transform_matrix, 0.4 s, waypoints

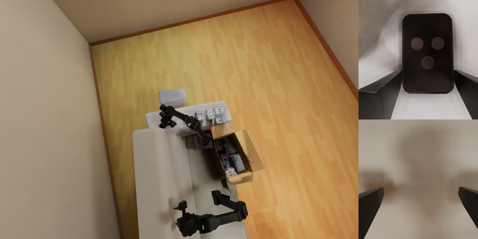R -347 -232 285, -77 2 -64, 3 100 0, 86. L -337 477 16, -33 -25 -91, -56 83 -2, 56. Camera -261 178 1329, 4 23 -97, 99 -16 0
right matrix: -0.636 0.027 -0.772 -0.347 0.018 1.000 0.020 -0.232 0.772 -0.001 -0.636 0.285; gripper: 0.086
left matrix: -0.763 -0.556 -0.328 -0.337 -0.500 0.831 -0.245 0.477 0.409 -0.023 -0.912 0.016; gripper: 0.056

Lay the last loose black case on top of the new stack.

right matrix: -0.634 0.027 -0.773 -0.348 0.018 1.000 0.021 -0.232 0.773 0.000 -0.634 0.285
left matrix: -0.790 -0.510 -0.341 -0.308 -0.457 0.860 -0.228 0.477 0.409 -0.024 -0.912 0.058; gripper: 0.015
